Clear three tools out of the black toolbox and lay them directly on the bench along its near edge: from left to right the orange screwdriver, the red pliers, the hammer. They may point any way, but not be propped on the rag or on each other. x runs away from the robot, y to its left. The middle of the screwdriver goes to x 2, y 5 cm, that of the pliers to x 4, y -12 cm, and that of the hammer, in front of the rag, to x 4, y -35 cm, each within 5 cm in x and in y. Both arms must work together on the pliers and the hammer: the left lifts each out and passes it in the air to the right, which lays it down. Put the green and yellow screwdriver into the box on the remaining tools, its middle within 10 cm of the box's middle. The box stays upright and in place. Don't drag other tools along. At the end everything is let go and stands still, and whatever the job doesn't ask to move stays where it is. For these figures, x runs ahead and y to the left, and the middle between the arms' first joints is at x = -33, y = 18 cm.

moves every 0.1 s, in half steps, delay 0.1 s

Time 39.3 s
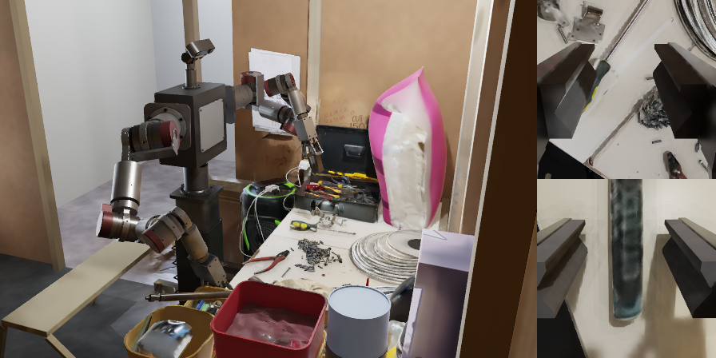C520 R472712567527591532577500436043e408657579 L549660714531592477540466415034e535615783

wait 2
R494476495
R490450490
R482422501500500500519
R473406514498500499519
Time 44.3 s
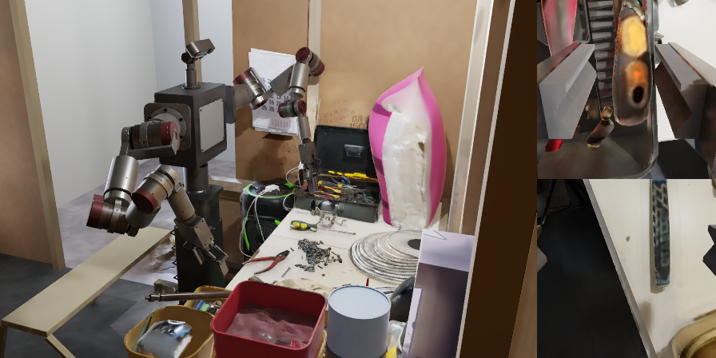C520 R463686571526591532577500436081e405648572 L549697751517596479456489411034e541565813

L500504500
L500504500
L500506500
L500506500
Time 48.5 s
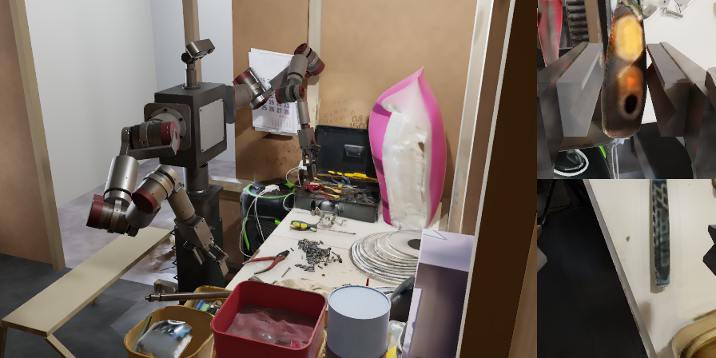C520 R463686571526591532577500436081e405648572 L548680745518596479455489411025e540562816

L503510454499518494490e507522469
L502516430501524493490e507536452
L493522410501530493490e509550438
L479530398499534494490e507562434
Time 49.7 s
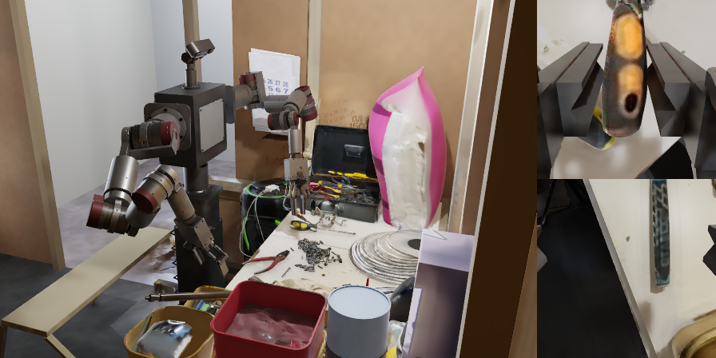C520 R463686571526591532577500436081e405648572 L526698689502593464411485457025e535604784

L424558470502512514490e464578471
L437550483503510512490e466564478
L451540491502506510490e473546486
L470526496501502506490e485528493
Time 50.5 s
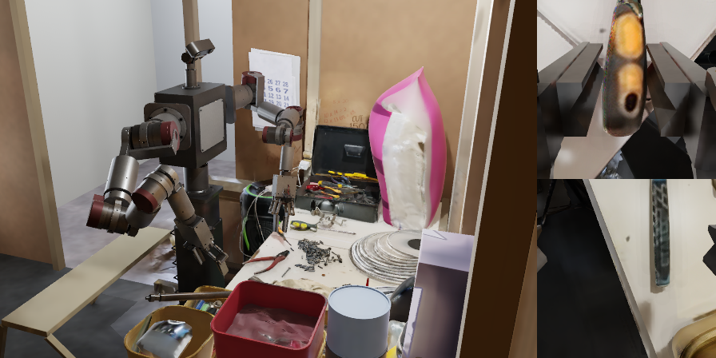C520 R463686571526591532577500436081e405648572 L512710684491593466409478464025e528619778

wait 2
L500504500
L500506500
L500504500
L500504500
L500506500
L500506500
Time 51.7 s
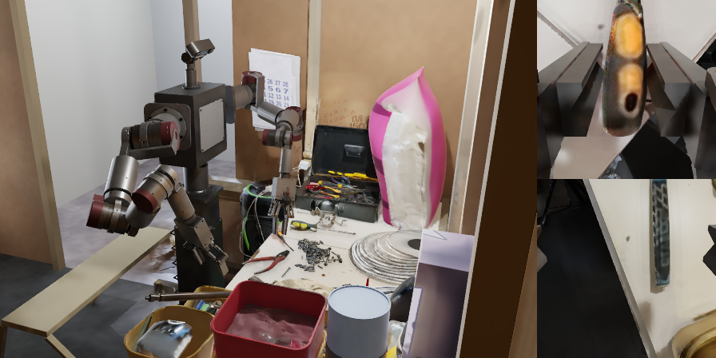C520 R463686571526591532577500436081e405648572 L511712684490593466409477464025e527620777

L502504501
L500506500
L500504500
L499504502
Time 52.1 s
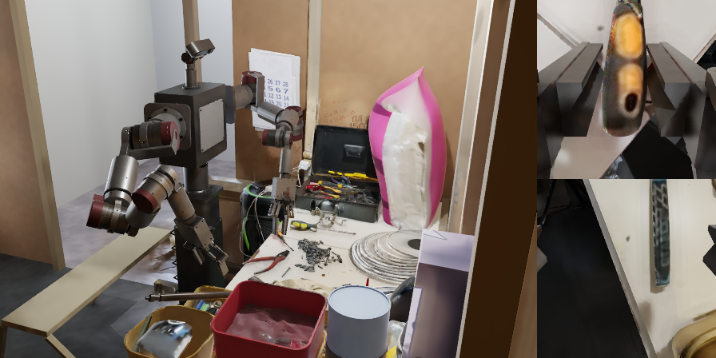C520 R463686571526591532577500436081e405648572 L511712684490593465409477464025e527619777

L500504500
L500506500
L500500500
L500500500
L499500502
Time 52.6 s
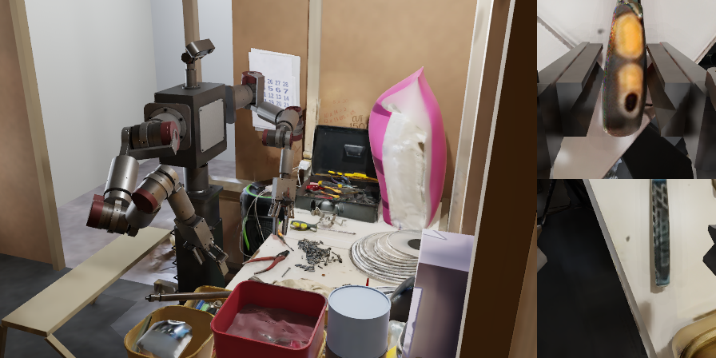C520 R463686571526591532577500436081e405648572 L512712684490593465409477464025e527619777

L499498502
hold
L500500500500500500527
L500500500500500500527
L500500500500500500523
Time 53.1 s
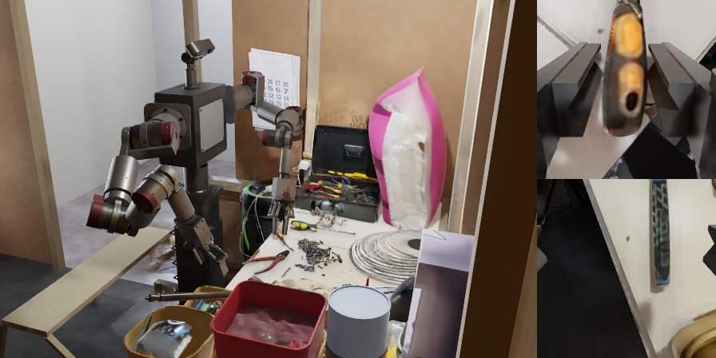C520 R463686571526591532577500436081e405648572 L511712684490593465409477465044e527619777

L500500500500500500506
hold
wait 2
L502482504
L502462510
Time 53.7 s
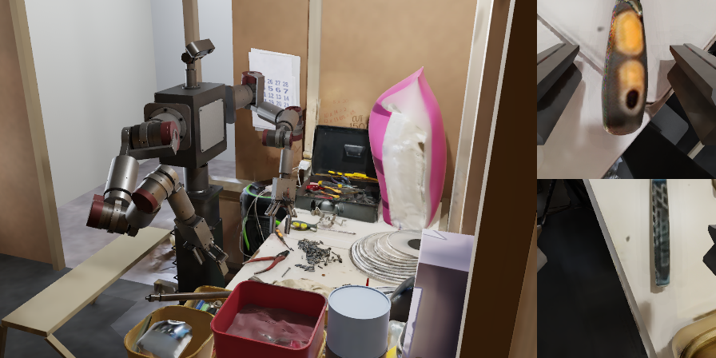C520 R463686571526591532577500436081e405648572 L511712684490593465409477465050e528618778

L512444514
L517434517
L523426516
L525424517
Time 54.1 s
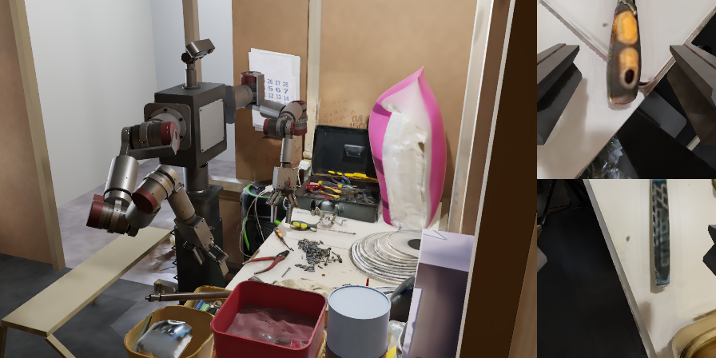C520 R463686571526591532577500436081e405648572 L513699688490593466409477465050e532612781

L517454511
L509484502
hold
hold
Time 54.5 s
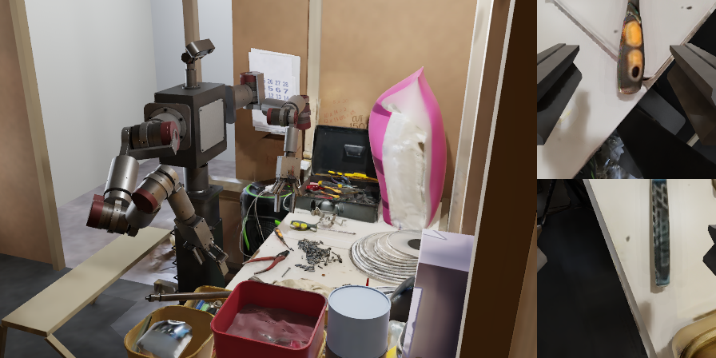C520 R463686571526591532577500436081e405648572 L516693689491593465409478465050e535607783

hold
L500502500500498500500e500494500
L502504501501490498500e497478498
L512508504502480497500e495460493
L525514510505470497500e492442494
L542518521505462497500e489432494
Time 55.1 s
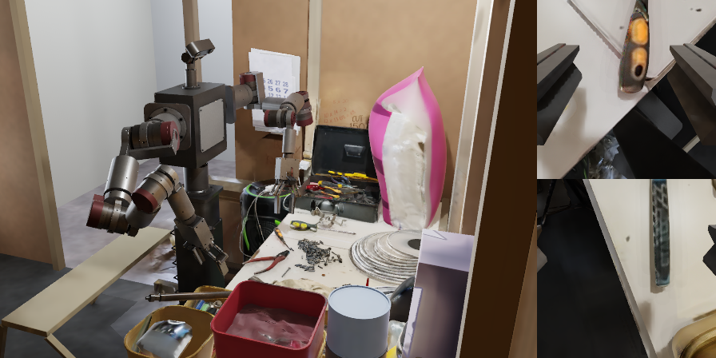C520 R463686571526591532577500436081e405648572 L517695690496594467415479451050e534601782

L560520530505456497500e488428498
L575520537504452495500e486432499
L578514540502454497500e486440502
L572506535500462497500e488454503
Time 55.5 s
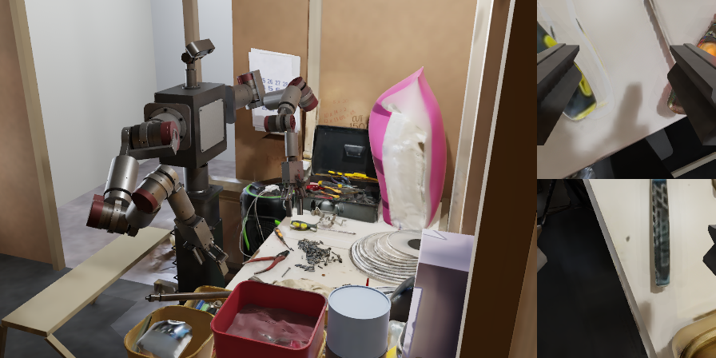C520 R463686571526591532577500436081e405648572 L530700698508595471436482425050e531589781

L549500522500474497500e493470502
L521498509501490498500e496488499
L504500501
hold
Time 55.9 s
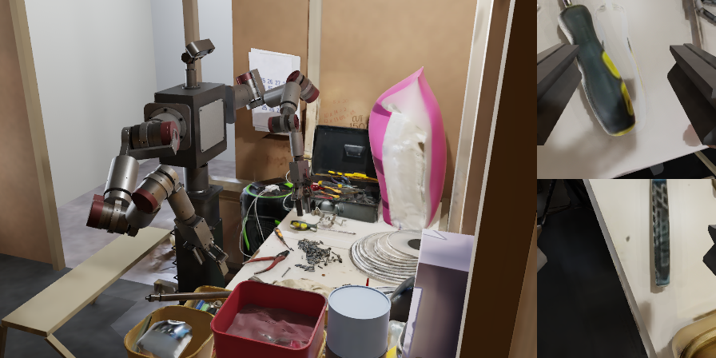C520 R463686571526591532577500436081e405648572 L536700701512595472446482418050e530585781

hold
hold
L512510507502488501500e494500495
L532526518506462499500e478508477
L545532523507444498500e463514463
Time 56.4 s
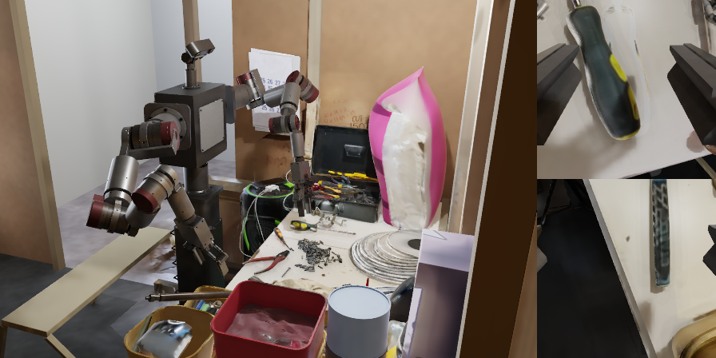C520 R463686571526591532577500436081e405648572 L540703702515596475458483411050e528585780

L533526519507456498500e467512468
L512510507504482498500e483508483
hold
hold
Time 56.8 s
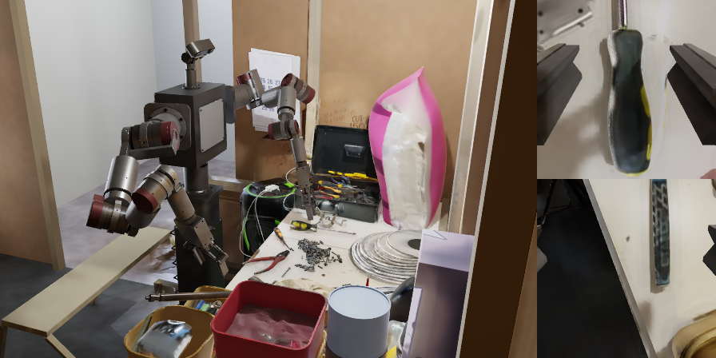C520 R463686571526591532577500436081e405648572 L544705705521596481475487404050e524587775

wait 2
L496512499
L490522497500496500500
L491518498
L497520498
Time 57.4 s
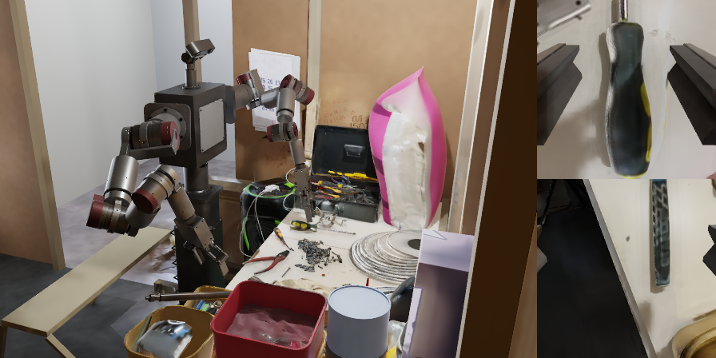C520 R463686571526591532577500436081e405648572 L543708704521596482477487404050e523589774

L504524495
L502524497e513530503
L504520498e515528504
L500516500
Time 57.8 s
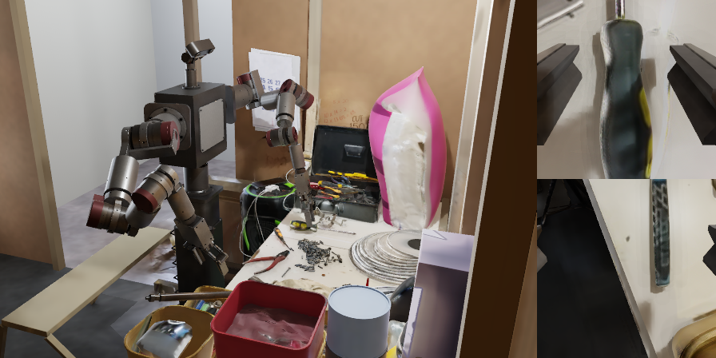C520 R463686571526591532577500436081e405648572 L543713703521596482477487404050e523593773

L500512500
L501506498500500500460
L500502500500500500460
L500500500500500500461
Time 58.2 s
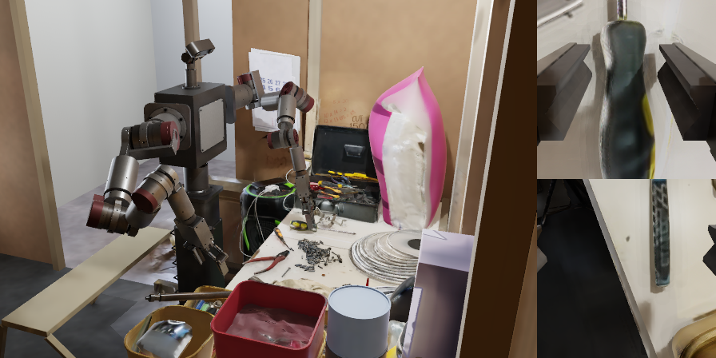C520 R463686571526591532577500436081e405648572 L544714703521596482477487404028e524595774

L500500500500500500473
L500500500500500500473
L500500500500500500473
L500478500
L500458500
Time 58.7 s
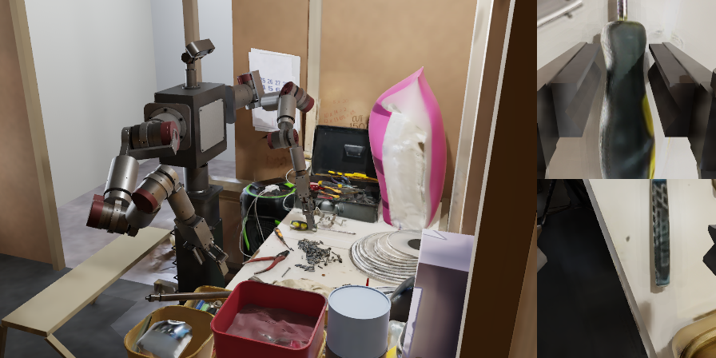C520 R463686571526591532577500436081e405648572 L543713703521596482477487404027e524593774

L503430500
L505412504e517452527
L512400523e528436545
L521400545
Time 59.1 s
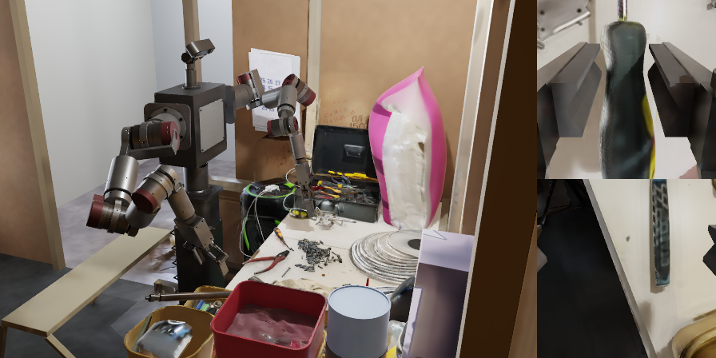C520 R463686571526591532577500436081e405648572 L543697706521596482477487404027e527584780

L527402550
L526406551
L516444528
L508480506
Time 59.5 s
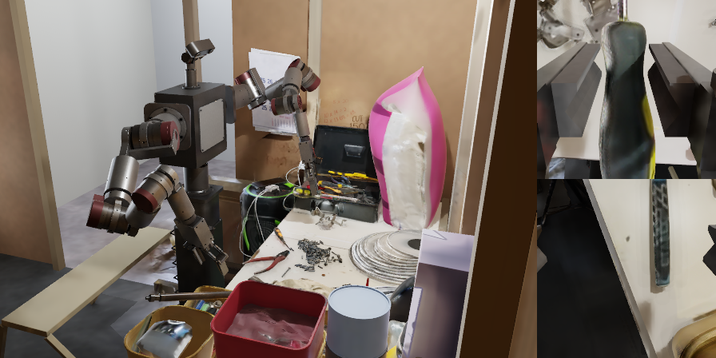C520 R463686571526591532577500436081e405648572 L548680715521596482478487403027e531573789

hold
hold
L508504506501502498490e502496504
L533514526502506494490e503488512
L560528556505510491490e507478523
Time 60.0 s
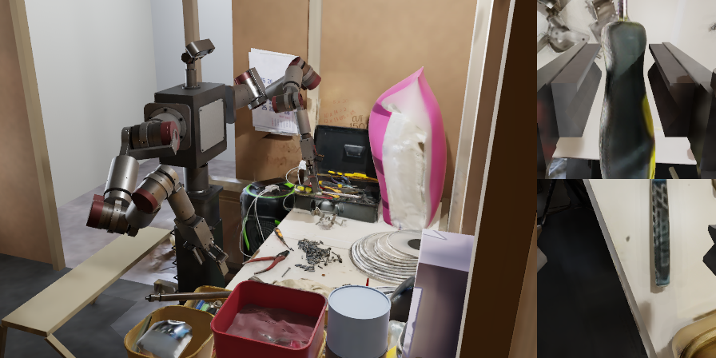C520 R463686571526591532577500436081e405648572 L550682717522596482475488404027e532570792

L581536585507512491490e509470533
L587542608509510495490e510468539
L579542625507508498490e511468544
L558538629506504502490e509468546
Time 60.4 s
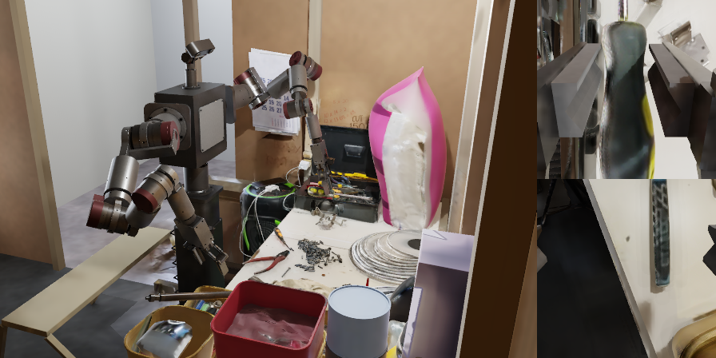C520 R463686571526591532577500436081e405648572 L566692739525596486466495406027e534565798

L539530618503500505490e510474542
L522522592e508480535
L509512556500498503490e505488522
L504504521e501494508
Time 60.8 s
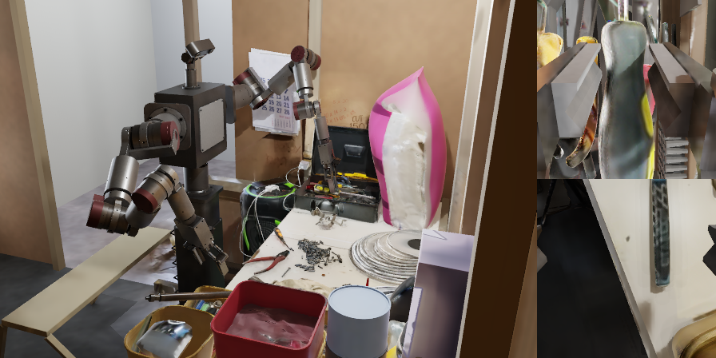C520 R463686571526591532577500436081e405648572 L571697759522597489465497407027e535561805

hold
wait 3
L500500500
L500502500
L500506500
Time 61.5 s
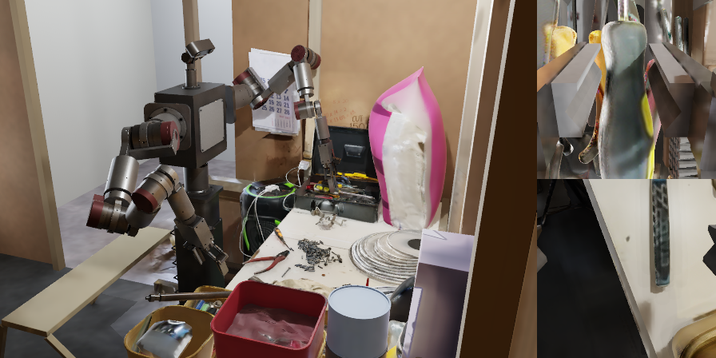C520 R463686571526591532577500436081e405648572 L571697759521597488465496406027e535561805

L500506500
L497506500
L500506500
L500506500
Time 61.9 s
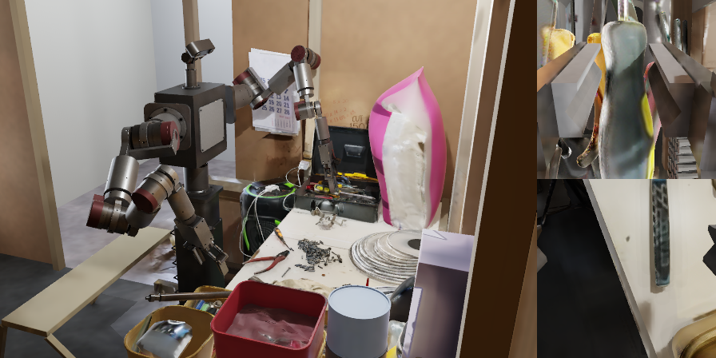C520 R463686571526591532577500436081e405648572 L571698759521597488465496406027e535561805

L499506502
L500504500
L500504500
L499506502
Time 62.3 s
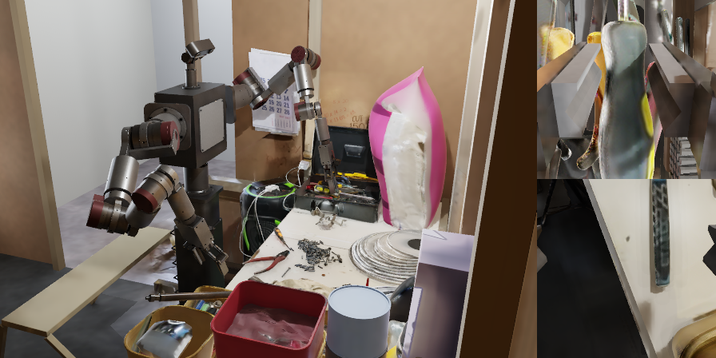C520 R463686571526591532577500436081e405648572 L571699759521597488465496406027e535562804

L500506500
L498506499
L499506502
L500506500
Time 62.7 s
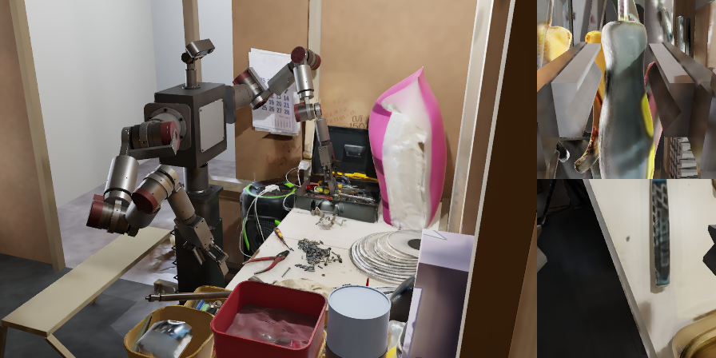C520 R463686571526591532577500436081e405648572 L571700759522597488465496406027e535562803

L500506500
L500500500
L500500500
hold
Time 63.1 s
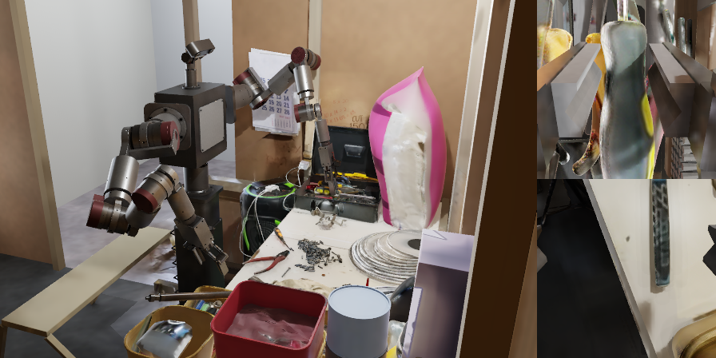C520 R463686571526591532577500436081e405648572 L572700759522597488465496406027e535562803

hold
L500502500500500500515
L500502500500500500515
L499502502500500500513
hold
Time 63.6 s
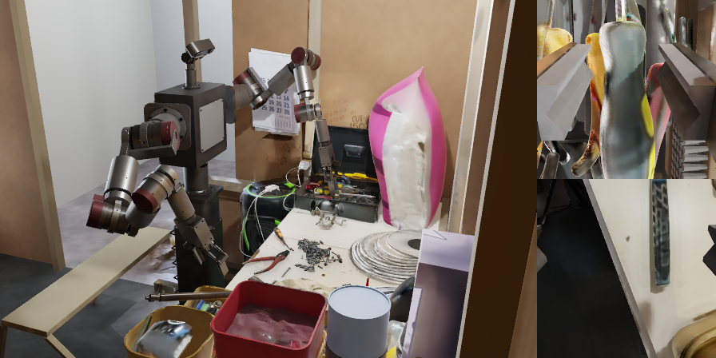C520 R463686571526591532577500436081e405648572 L572700759522597488465496406040e535562803

hold
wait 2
L496476502
L492452504
L487428487500500500520
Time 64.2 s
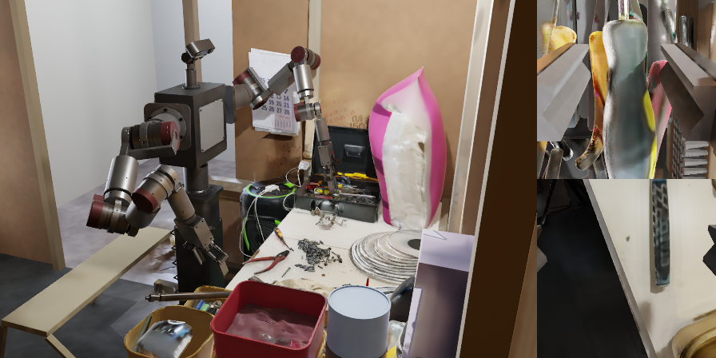C520 R463686571526591532577500436081e405648572 L571696759522597489465497406040e534560805

L481414472500500500520
L479410463497498500535
L477414458498498499524
L487450474498500499515
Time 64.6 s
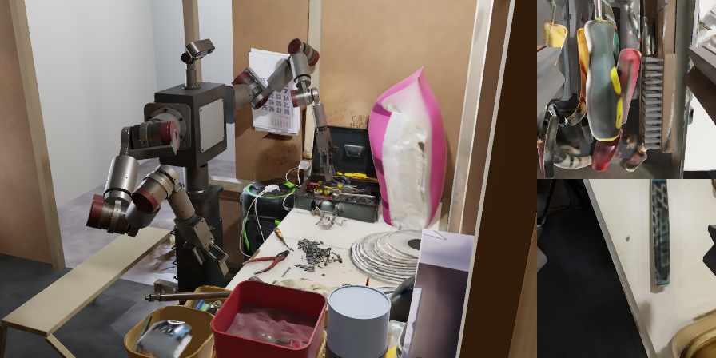C520 R463686571526591532577500436081e405648572 L566679753521597489466496406079e532555811

L496486492
hold
hold
hold
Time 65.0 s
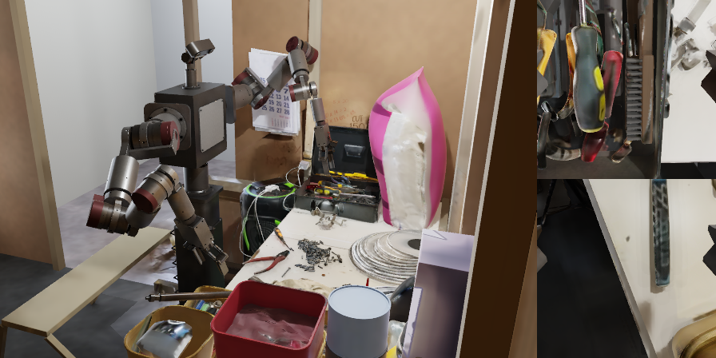C520 R463686571526591532577500436081e405648572 L566676751522597488465496406081e530553811

hold
hold
hold
hold
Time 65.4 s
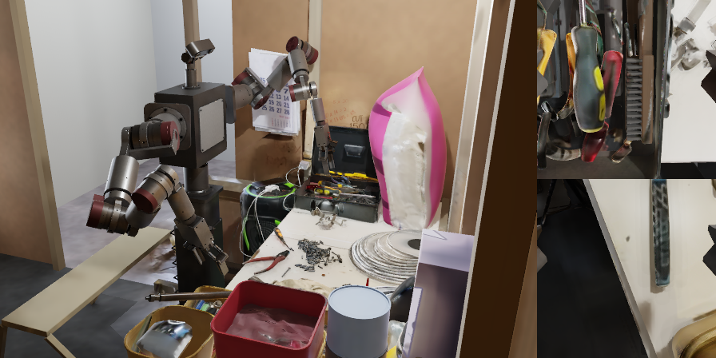C520 R463686571526591532577500436081e405648572 L566676751522597488465496406081e530553811

hold
hold
hold
hold
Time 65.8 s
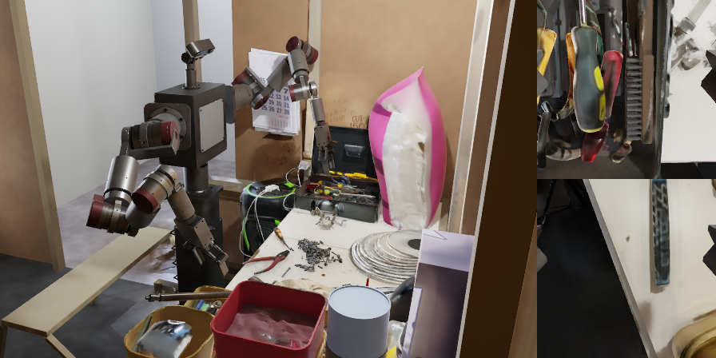C520 R463686571526591532577500436081e405648572 L566676751522597488465496406081e530553811

hold
hold
hold
hold
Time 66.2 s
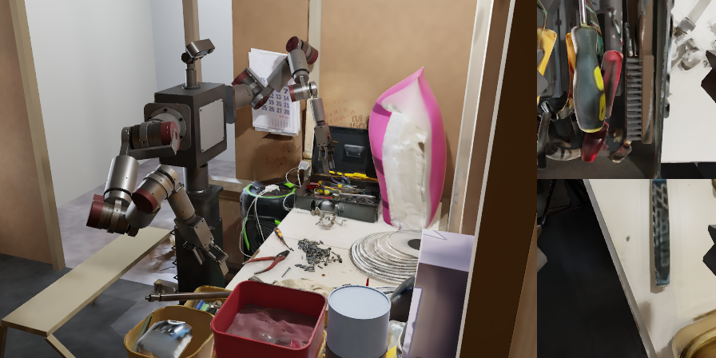C520 R463686571526591532577500436081e405648572 L566676751522597488465496406081e530553811

done
